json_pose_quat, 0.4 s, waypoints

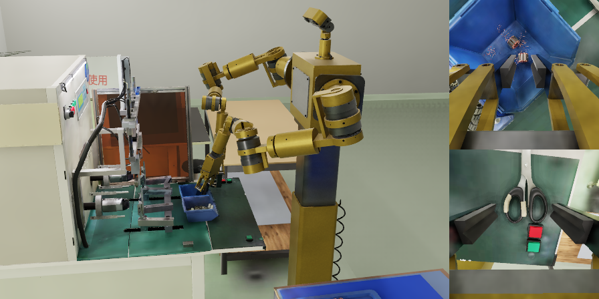R 339 -249 10, 9 1 -100, 11 -99 0, 81. L 423 -79 27, 29 -23 -93, -62 -78 0, 24. Camera 513 1776 917, -10 -93 -34, -99 10 0
{"right": {"position": [0.339, -0.249, 0.010], "rotation": [0.003, -0.997, -0.056, -0.045], "gripper": 0.081}, "left": {"position": [0.423, -0.079, 0.027], "rotation": [0.063, 0.928, -0.323, 0.177], "gripper": 0.024}}

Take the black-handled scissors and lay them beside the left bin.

{"right": {"position": [0.340, -0.249, 0.010], "rotation": [0.003, -0.997, -0.055, -0.045], "gripper": 0.054}, "left": {"position": [0.423, -0.080, 0.041], "rotation": [0.063, 0.927, -0.324, 0.179], "gripper": 0.023}}
